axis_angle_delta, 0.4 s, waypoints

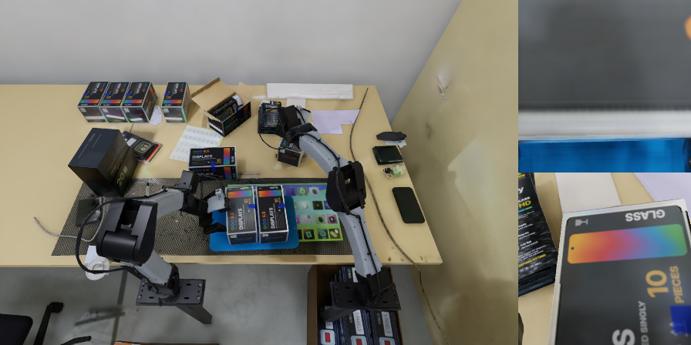R 607 -106 112, 73 -15 -66, -33 -93 -16, 98. L 250 158 38, 7 -70 -71, -99 -12 2, 98. Camera -169 30 925, 57 1 -82, 2 -100 0

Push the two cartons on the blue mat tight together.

right position: -0.3 -0.1 -3.3; rotation: -0.79 0.61 -0.05 8.8; gripper: 9.8
left position: -0.4 -0.6 -0.1; rotation: -0.52 -0.59 -0.62 1.8; gripper: 9.8
